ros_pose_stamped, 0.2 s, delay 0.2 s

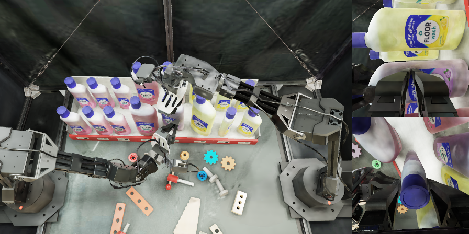R 236 -1 194, 9 15 -98, 91 -41 2, 43. L 199 -17 143, 80 -59 -13, -11 7 -99, 0. Camera -140 -20 875, 44 1 -90, -1 -100 -2
right_pose: {position: {x: 0.2361, y: -0.0012, z: 0.1936}, orientation: {x: -0.837, y: -0.540, z: -0.081, w: 0.038}}
right_gripper: {position: 0.0426}
left_pose: {position: {x: 0.1985, y: -0.0170, z: 0.1434}, orientation: {x: -0.343, y: 0.670, z: -0.589, w: 0.295}}
left_gripper: {position: 0.0000}

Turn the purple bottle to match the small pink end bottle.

right_pose: {position: {x: 0.2182, y: 0.0000, z: 0.1936}, orientation: {x: -0.743, y: -0.664, z: -0.061, w: 0.055}}
right_gripper: {position: 0.0000}
left_pose: {position: {x: 0.2000, y: -0.0237, z: 0.1365}, orientation: {x: -0.342, y: 0.673, z: -0.582, w: 0.301}}
